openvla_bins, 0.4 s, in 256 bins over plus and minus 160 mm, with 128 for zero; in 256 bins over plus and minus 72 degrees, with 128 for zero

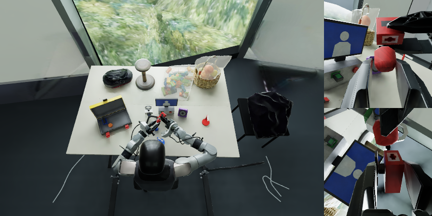R 6 64 1115, -62 -49 61, -52 -32 -79, 28. L -29 92 1127, 74 -65 17, 60 53 -59, 23. Camera 1193, 0 -47 -88

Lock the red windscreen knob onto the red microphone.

128 128 128 128 128 128 0 128 128 128 128 128 128 0
